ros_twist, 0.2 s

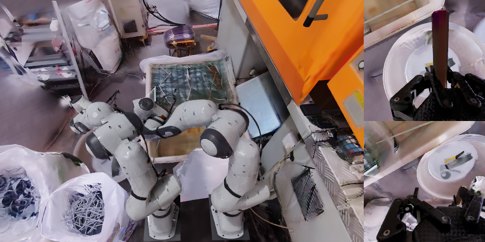R 471 336 516, 28 33 -90, -89 45 -11, 87. L 454 536 413, -8 -25 -97, -94 34 0, 27. Camera -187 46 1520, 55 1 -83, -1 -100 -3

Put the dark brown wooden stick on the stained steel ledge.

right_twist: {linear: {x: -0.142, y: 0.255, z: -0.064}, angular: {x: 0.33, y: 0.19, z: 0.34}}
right_gripper: {position: 0.088}
left_twist: {linear: {x: 0.000, y: 0.000, z: 0.000}, angular: {x: 0.00, y: 0.00, z: 0.00}}
left_gripper: {position: 0.000}
